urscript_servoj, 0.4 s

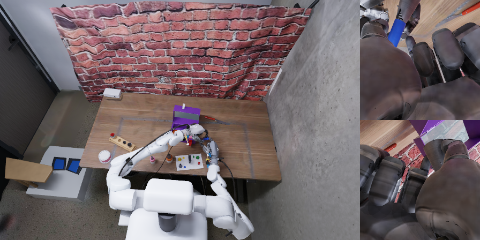R joints -73 -35 -20 -108 -4 -1 -29, 539 -169 116, 60 67 -44, -75 67 -1, 24, tips -58 -148 233, -57 -181 234, -28 -144 134, -8 -148 132, 10 -153 129. L joints 15 28 63 -101 29 8 -16, 526 -180 166, 1 -38 -92, 90 -40 17, 34, tips -68 144 219, -68 187 219, -32 146 134, -10 144 129, 6 152 117. Camera -191 -40 1440, 56 3 -83, 8 -100 2
servoj([-1.2691, -0.6177, -0.3496, -1.8876, -0.0660, -0.0251, -0.5032]) # right
rq_move(191) # right
set_thumb([-0.058, -0.148, 0.233]) # right
set_index([-0.057, -0.181, 0.234]) # right
set_middle([-0.028, -0.144, 0.134]) # right
set_ring([-0.008, -0.148, 0.132]) # right
set_little([0.010, -0.153, 0.129]) # right
servoj([0.2643, 0.4801, 1.1040, -1.7604, 0.5139, 0.1366, -0.2766]) # left
rq_move(164) # left
set_thumb([-0.068, 0.144, 0.219]) # left
set_index([-0.068, 0.187, 0.219]) # left
set_middle([-0.032, 0.146, 0.134]) # left
set_ring([-0.010, 0.144, 0.129]) # left
set_little([0.006, 0.152, 0.117]) # left

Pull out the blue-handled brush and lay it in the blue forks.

rq_move(255) # right
servoj([0.2684, 0.4631, 1.1186, -1.7241, 0.5249, 0.1230, -0.2541]) # left
rq_move(157) # left
set_index([-0.068, 0.186, 0.219]) # left
